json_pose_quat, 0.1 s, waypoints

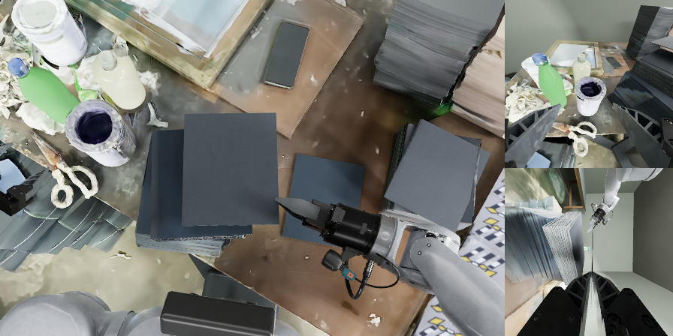R 239 -54 276, 23 97 0, 1 0 100, 1. L 245 395 242, 74 -33 -59, -38 -92 3, 83. Camera 109 -26 1010, 24 4 -97, 16 -99 0
{"right": {"position": [0.239, -0.054, 0.276], "rotation": [0.076, 0.084, 0.704, 0.702], "gripper": 0.001}, "left": {"position": [0.245, 0.395, 0.242], "rotation": [0.103, 0.877, -0.167, 0.439], "gripper": 0.083}}

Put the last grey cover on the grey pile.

{"right": {"position": [0.257, -0.095, 0.306], "rotation": [0.117, 0.115, 0.697, 0.698], "gripper": 0.000}}
